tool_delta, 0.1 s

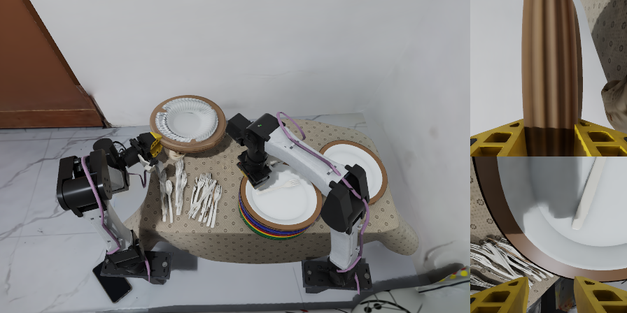R 67 796 396, -6 100 -5, 56 -1 -83, 33. L -242 827 553, 75 8 65, -4 100 -7, 29. Camera 965, 2 86 51, 100 -2 0

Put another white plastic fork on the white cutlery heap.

R541523496501507517501 L500500500500500500471
